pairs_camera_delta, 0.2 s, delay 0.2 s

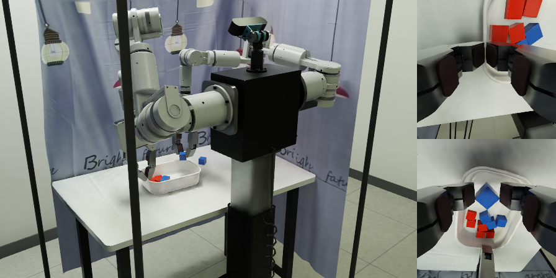R -112 70 1999, -3 97 23, 70 18 -69, 44. L -269 172 1864, 16 93 34, 84 -31 45, 17. Camera 863, 0 -94 -34

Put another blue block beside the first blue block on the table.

R: position x=+10 y=-8 z=+21 rotation rx=+0.1 ry=-6.1 rz=-2.1 grip=-1 | L: rotation rx=+0.0 ry=+0.1 rz=+0.0 grip=-1
